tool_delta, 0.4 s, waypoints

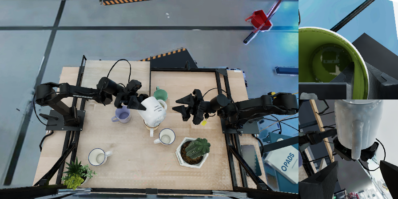R 126 755 300, -98 -20 -2, 19 -95 25, 50. L -17 678 254, 74 -29 -61, -57 -76 -32, 9. Camera 1037, 0 92 40, 100 0 0

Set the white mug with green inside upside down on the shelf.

R501504501500499500499 L499501501499500501491
